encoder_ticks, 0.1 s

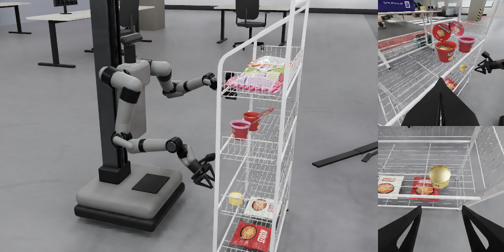R joints 14 17 7 -117 9 51 -8, 562 -268 -443, 76 4 -65, 4 -100 -1, 69. L joints 7 50 21 -136 49 34 -34, 548 179 -164, 67 -72 -21, -73 -68 -1, 0. Torso joints 257. Base. Camera 1012 -1838 427, -32 88 -34, 94 34 0
2202,2237,2131,712,2154,2627,1958,69,2131,2617,2284,502,2608,2435,1659,0,257,0,0,2048

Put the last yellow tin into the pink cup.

2128,2198,2106,839,2128,2587,1967,69,2131,2617,2284,502,2608,2435,1659,0,257,0,0,2048
